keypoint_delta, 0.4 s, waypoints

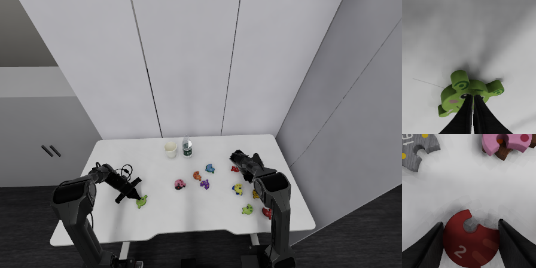R 282 845 500, 48 87 14, 19 5 -98, 48. L -305 854 369, 51 84 -16, 66 -27 71, 0. Camera 880, 1 72 69, 100 -1 0

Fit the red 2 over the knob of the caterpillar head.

R408476454456512502499499543 L501504500499501498499500498
